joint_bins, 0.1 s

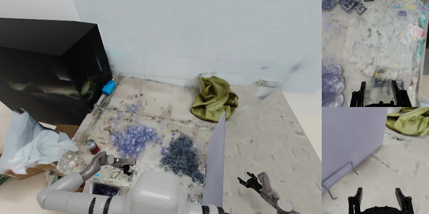R joints -55 44 62 -88 32 4 69, 263 -554 207, 73 39 -56, 48 -87 3, 70. L joints -15 77 49 -113 -19 18 -47, 287 220 72, 4 -50 -87, -100 -8 0, 53. Camera -56 -20 1290, 62 4 -78, 8 -100 1

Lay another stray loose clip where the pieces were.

128 128 128 128 128 128 128 255 128 128 128 128 128 128 128 197
